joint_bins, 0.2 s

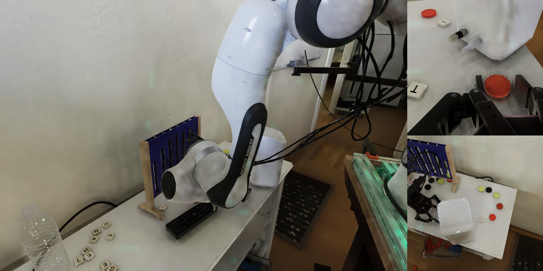R joints 20 64 -10 -100 -36 111 -17, 426 -86 14, -43 -77 -48, -87 49 0, 43. Camera 336 571 515, 31 -85 -42, -94 -35 0

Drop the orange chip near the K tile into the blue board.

127 128 128 129 129 127 128 123
